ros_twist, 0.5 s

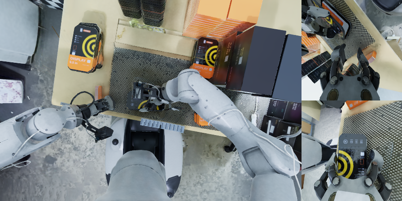R 282 10 34, -28 71 -64, 91 -1 -42, 92. L 266 141 75, 14 -54 -83, -45 71 -53, 33. Camera 358 -30 717, -11 0 -99, 2 -100 0

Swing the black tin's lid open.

right_twist: {linear: {x: -0.001, y: -0.001, z: -0.001}, angular: {x: 0.00, y: 0.00, z: 0.00}}
right_gripper: {position: 0.075}
left_twist: {linear: {x: -0.025, y: -0.053, z: 0.005}, angular: {x: -0.52, y: 0.02, z: 0.47}}
left_gripper: {position: 0.034}
